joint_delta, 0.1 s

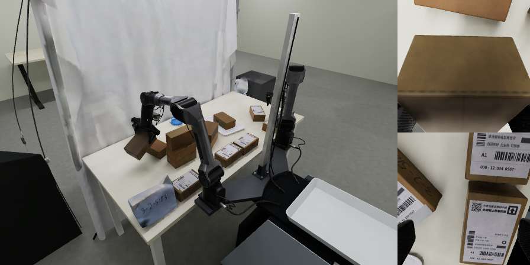R joints -56 97 -65 5 66 25, 186 -533 133, 2 9 -100, -99 -13 -3, 99. L joints 2 113 -95 10 68 70, 428 347 179, 15 19 -97, -93 -30 -21, 78. Camera -414 759 815, 60 -57 -56, -69 -73 0

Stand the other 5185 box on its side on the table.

R629578393462513416501 L498453456332475586490
